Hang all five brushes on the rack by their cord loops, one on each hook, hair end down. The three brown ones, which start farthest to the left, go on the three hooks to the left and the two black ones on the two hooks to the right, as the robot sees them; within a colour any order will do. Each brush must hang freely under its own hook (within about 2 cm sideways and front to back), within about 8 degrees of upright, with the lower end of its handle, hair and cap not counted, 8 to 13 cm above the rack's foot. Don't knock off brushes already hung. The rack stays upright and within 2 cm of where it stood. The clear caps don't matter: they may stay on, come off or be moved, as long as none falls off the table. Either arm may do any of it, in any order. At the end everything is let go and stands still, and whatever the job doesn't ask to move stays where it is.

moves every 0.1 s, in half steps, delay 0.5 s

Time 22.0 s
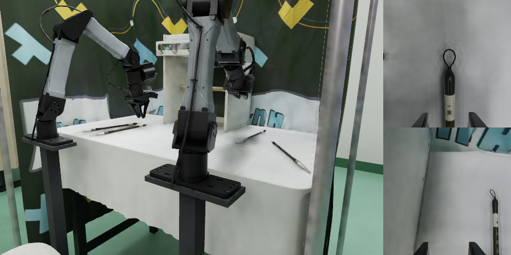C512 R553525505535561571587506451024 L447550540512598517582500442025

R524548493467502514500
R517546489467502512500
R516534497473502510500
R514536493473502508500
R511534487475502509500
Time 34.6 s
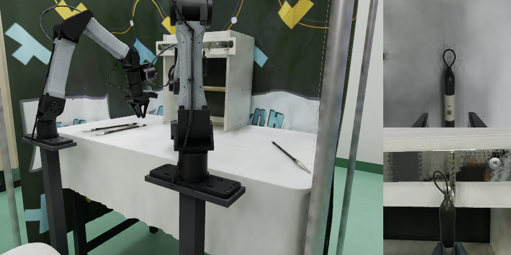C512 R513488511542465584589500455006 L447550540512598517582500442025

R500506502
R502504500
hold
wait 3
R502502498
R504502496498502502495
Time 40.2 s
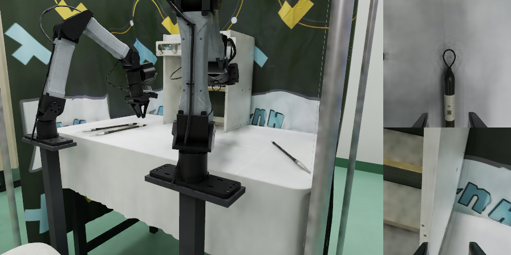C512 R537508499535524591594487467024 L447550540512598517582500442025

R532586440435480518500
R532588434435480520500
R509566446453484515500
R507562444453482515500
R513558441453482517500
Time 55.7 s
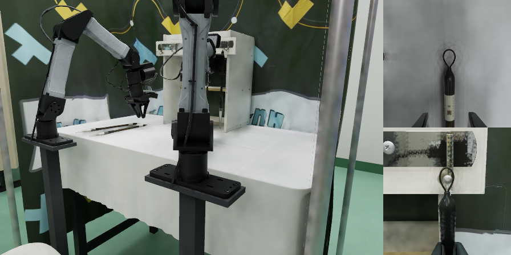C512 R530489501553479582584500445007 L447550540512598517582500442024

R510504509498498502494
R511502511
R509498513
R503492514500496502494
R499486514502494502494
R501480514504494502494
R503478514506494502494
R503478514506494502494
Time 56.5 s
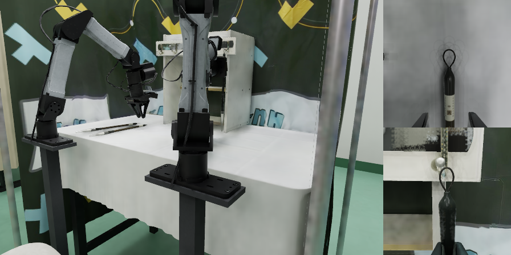C512 R532492501554482582583498445007 L447550540512598517582500442024

R501480516506494502494
R503484516504494504494
R503488518504494504494
R505486518504494504494
R505486520504494504494
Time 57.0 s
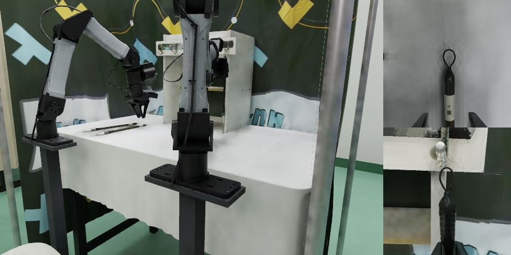C512 R533494503553484583584496445007 L447550540512598517582500442024

R501482516504494502494
R499480512506494502494
R497478510508496502494
R498478508508496502494
R498478508508496502494
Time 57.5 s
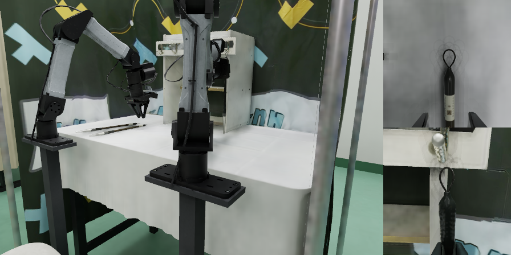C512 R534495504553487584584495447007 L447550540512598517582500442024

R498476508508496502494
R500478506508498502494
R500480504508498500494
R500480502508498500494
R500480500508498498494
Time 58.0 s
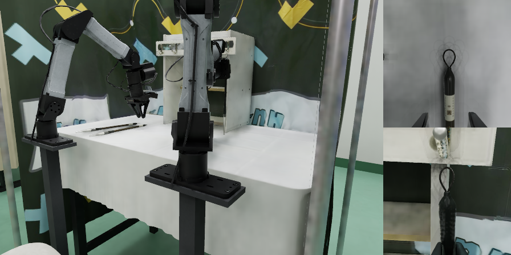C512 R534495505552488585585495448007 L447550540512598517582500442024

R498480498508500498494
R500480498506500498494
R498480498506500498494
R500482498506500498494
R500482498506500498494
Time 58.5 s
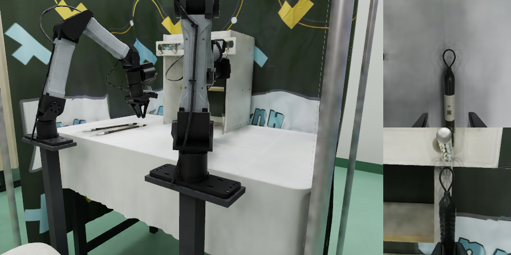C512 R534495506551489585586497449007 L447550540512598517582500442024

R498482498506500498494
R498482498506500498494
R500482498506500498494
R500482498506500498494
R500482498506500498494
R500484498506500500494
R500484498506500500494
R500484498506500500494
R500484498
R500484498
R498484498
R498484498
R500484498
R502484498
R500484498
R498486498
R500486498
R502486498
R500486498
R500486498
R500502504512504497494
R500516508520510495494
R500516508520508495494
R500514504512506495494
R489516481502504496494
R478516463
R469516452
R463516442
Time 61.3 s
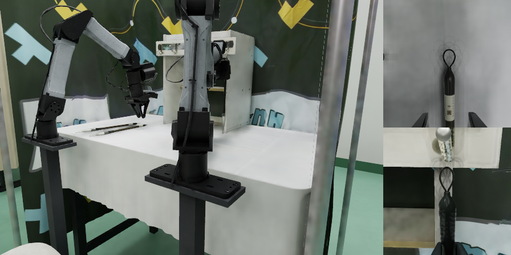C512 R534495507551485585585498448007 L447550540512598517582500442024

R469488448
R478470461490502497494
R493488482486502497494
R503564512464504500494
R505652544438504500494
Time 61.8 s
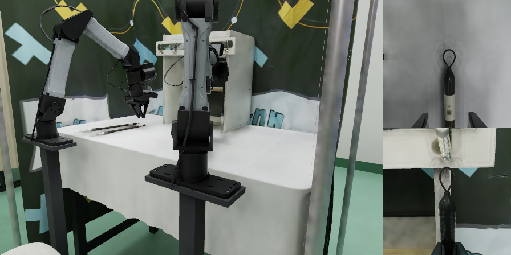C512 R533495506553479582584501446007 L447550540512598517582500442024

R507692558424504502494
R507690556424504502494
R505688554426502502494
R505688556426502502494
R505686554426502500494
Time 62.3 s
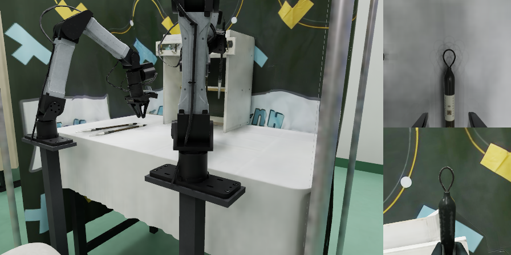C512 R529465493553453571584517449007 L447550540512598517582500442024

R503680550428502500494
R502650540438502500495
R506606532452502501494
R509572525466502502494
R507554518474500500494
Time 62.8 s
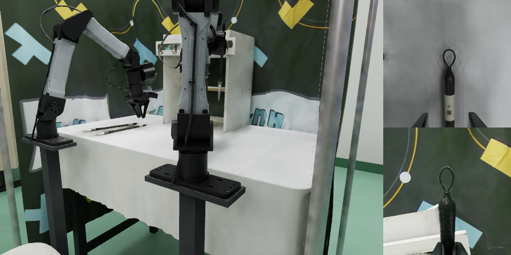C512 R529469495553456572584515448007 L447550540512598517582500442024

R503546516476500501494
R503542514478500501494
R501540514478500501494
R501538514480500501494
R501534512482500501494
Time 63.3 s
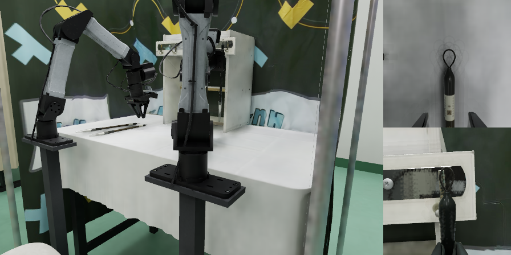C512 R529484499553470579584505445007 L447550540512598517582500442024

R501528510486500501494
R502522508488500501494
R500514506492500500494
R500506504
hold
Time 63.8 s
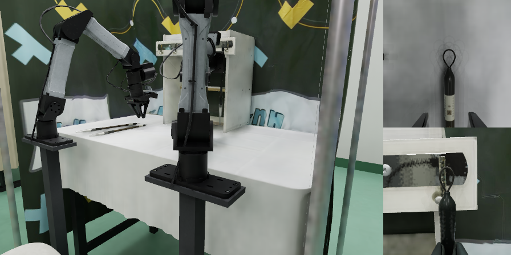C512 R530487500554474580583503445007 L447550540512598517582500442024

R500496500
R500494500
R500494500
R500494500
R498494500
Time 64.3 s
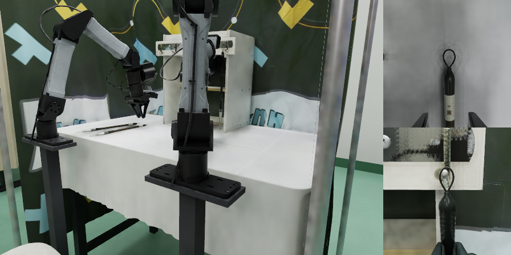C512 R530490501554480582583499445007 L447550540512598517582500442024

R500494500
R500494500
R498494500
R502494504
R504496508
R504498506
R502498502
R500498500
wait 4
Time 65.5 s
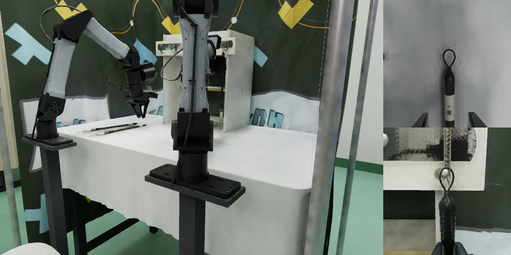C512 R531491502554479582583499445007 L447550540512598517582500442024

hold
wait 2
R504498502500498500494
R506498506
R508498508498496500494
R506500508
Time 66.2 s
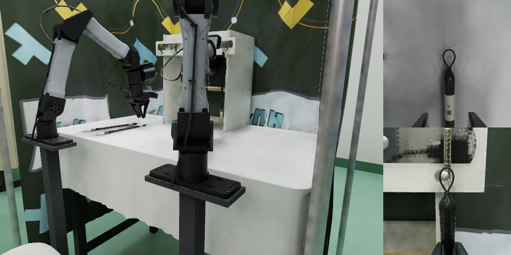C512 R531490502554479582583499445007 L447550540512598517582500442024

R508502508496496502494
R508502508
R510504509496498502494
R510506509496498504494
R510508509494496504494
R511512511494496504494
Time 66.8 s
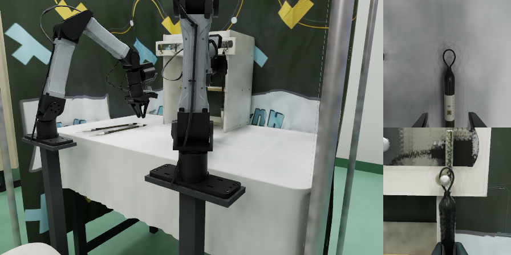C512 R531490503552478583585498447007 L447550540512598517582500442024

R508510508494498504494
R506506504
R504506502
R504504502
R502504502
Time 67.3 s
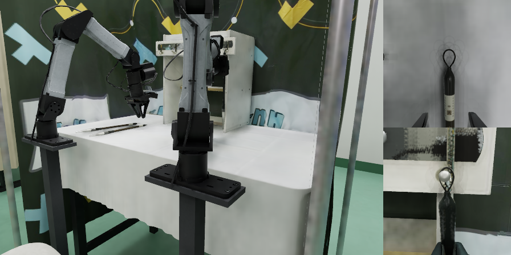C512 R532491504550481585586497449007 L447550540512598517582500442024

R502504500
R502504500
hold
hold
hold
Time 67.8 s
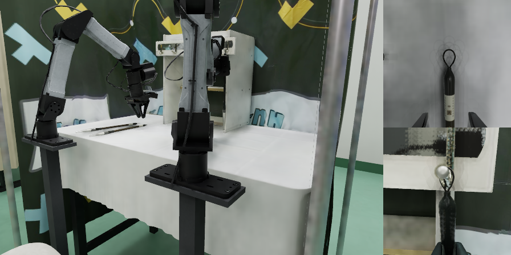C512 R533491505549482585586496450007 L447550540512598517582500442024

hold
R500496498
R500496498
R500496498502500500518 L492524492500504500500
R500496498502500500518 L487546483500508500500
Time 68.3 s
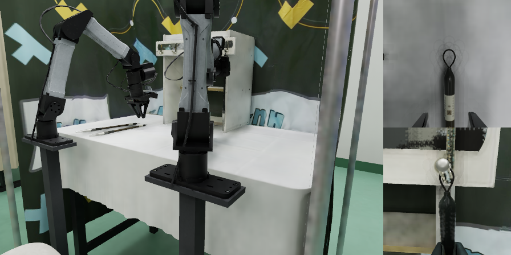C512 R533492505549484586586497450007 L447550540512598517582500442024

R493498488502500500515 L485558481500510500500
R487498477 L493552490502510498500
R474502456 L508532504506508494500
R469504440 L512524509506506494500
R467502446 L510518507502504496500
R473496452 L506516502
R478494459 L502516498
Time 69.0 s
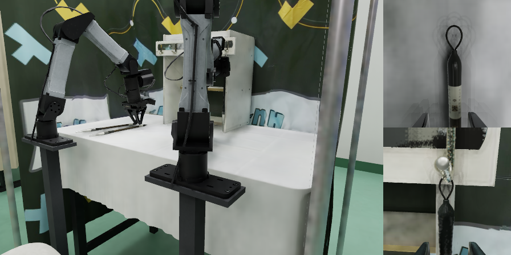C512 R533492505549484586586497450024 L444557537510598514581501441024

R480498461 L500514498
R482496467 L498512498
R486502473 L498512496
R487506477 L498508496
R487508477 L498508496
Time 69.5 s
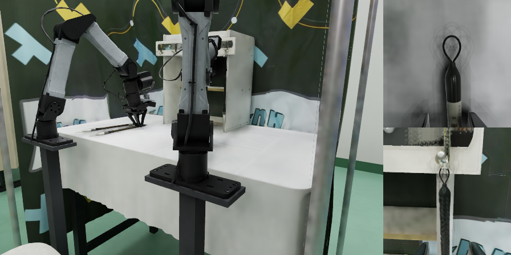C512 R529493498549484586587498450024 L445559538513598517580500440024

R485506477 L498508496
R485506475 L498508496
R485508479 L498508496
R489512483494500498500 L498508496
R493514490494500498500 L498506496
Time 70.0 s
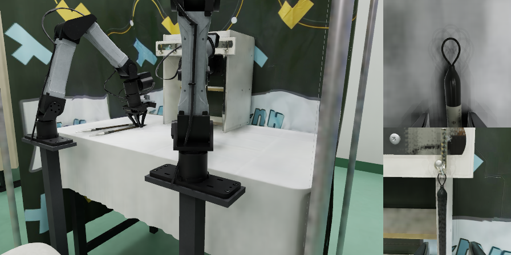C512 R527491493550482585586499449024 L445560538513598517579500439024

R494518492492500498500 L498506496
R494520494492500498500 L498506496
R494520494492500498500 L498506496
R494518494492500498500 L498506496
R494514496494500498500 L498506496
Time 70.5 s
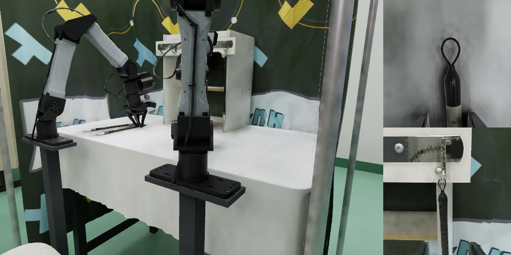C512 R525489490550481585586500449024 L445560538513598517579500439024

R496508498 L498506496
R498504498 L498508496
L498506496
L498506496
L498506496
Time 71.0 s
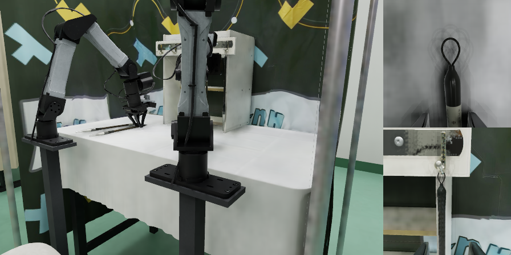C512 R525490489550482585586499449024 L445560538513598517579500439024

L498506496
L498506496
L498506496
L498506496
L498508496
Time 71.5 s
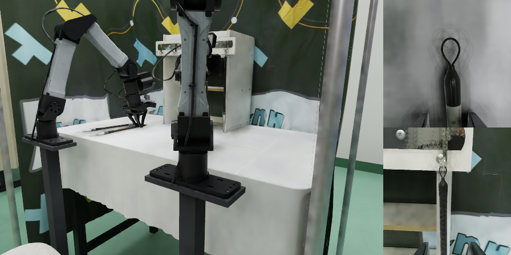C512 R524492489550484585586497449024 L445560538513598517579500439024

L498506496
L498506496498500500476
L498506498500500500476
L496506496498500502491
L496508494498500502493
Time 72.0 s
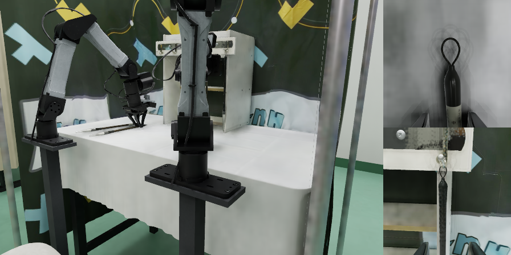C512 R524492489550484585586497449024 L445560538513598517579500439024

L496508494498500502493
L496506494498500502493
L496488494
L498470494
L502438494502500498493
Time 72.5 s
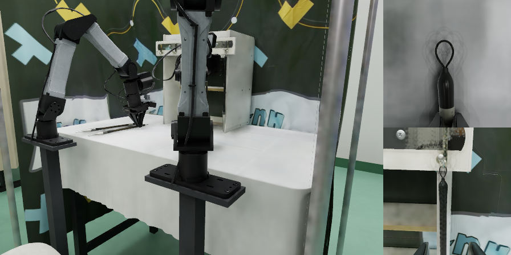C512 R524492489550484585586497449024 L445560539513597518579501439007

L512408497508500494493
L528366500523500485493
L544332505537500476493
L536360508533498478493
L531362510535496476493
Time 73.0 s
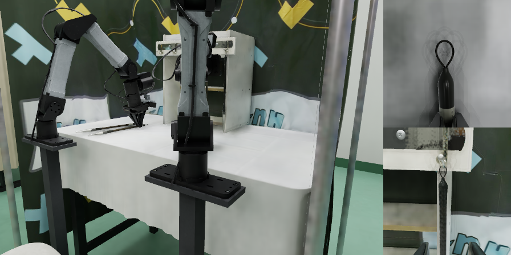C512 R524492489550484585586497449024 L445560539513597518579501439007

L530366508539492476493
L536348506546492473493
L546328505552494465493
L533360516542490470493
L533364520544488467493
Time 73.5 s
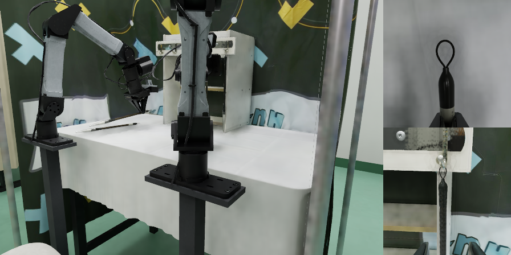C512 R524491489550483585586497449024 L450543535522594526576500435007

L535362516546488465493
L542352508552490459493
L542344504555490455493
L536356508555488453493
L530370508555486453493
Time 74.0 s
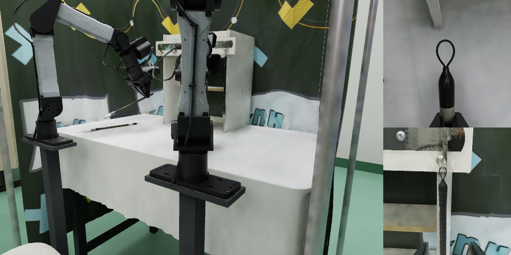C512 R524491489550483585586497449024 L456526533532584543575505434007

L526384506555484453493
L526384506555484451493
L526382506555484447493
L524378507555486445493
L520380505553486443493
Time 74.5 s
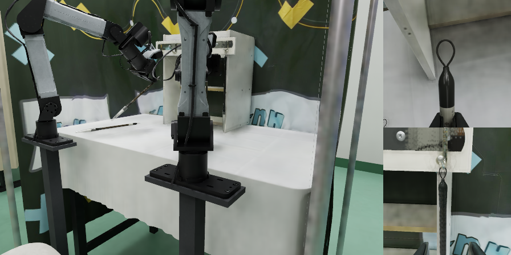C512 R524491489550483585586497449024 L464510531545567559575508434007

L518380503549488443493
L514386501545490445493
L512396499543490448493
L508406498537490452493
L504412496535492454493
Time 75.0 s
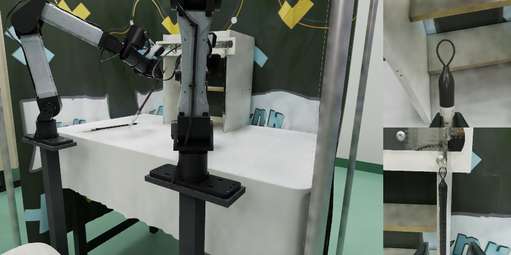C512 R524491489550483585586497449024 L471505529554538575578512438007

L496412498531492456493
L492418498529492458493
L492424502524494461493
L492430504522494463493
L495440510518494469493
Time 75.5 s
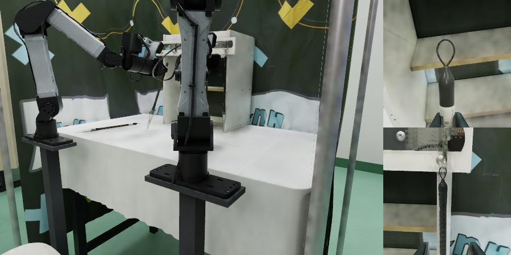C512 R524491489550483585586497449024 L476499528558511581580511441007

L497446516514496473493
L497452518511496477493
L495450518509496477493
L499450516509498479493
L501450514507500480493
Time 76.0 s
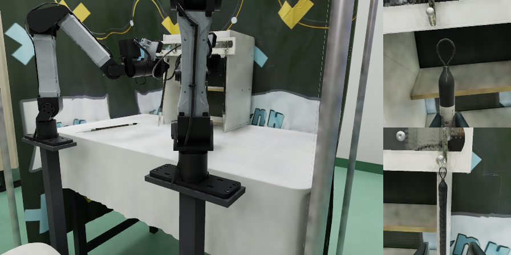C512 R524491489550483585586497449024 L478494528557490582582508443007

L505448514507500480493
L505446514507500482493
L504446508505500482493
L502446506505500482493
L500446504505500482493
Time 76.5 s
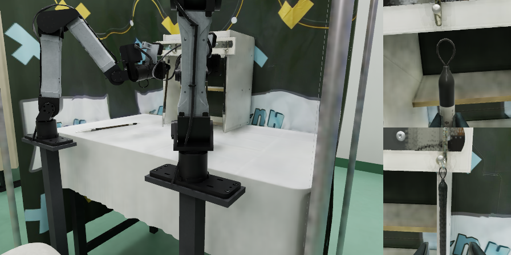C512 R524491489550483585586497449024 L478495530555486582583506445007

L500446504505500482493
L500446504505500482493
L500446502505500482493
L498454502505500484493
L496470500503500490493
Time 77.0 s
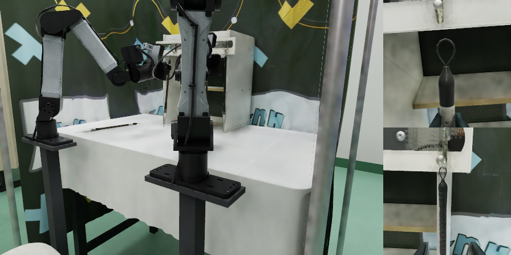C512 R524491489550483585586497449024 L479496532555485582584506446007

L496482500
L496488500
L496488500
L496490500
L498492500
L498496498
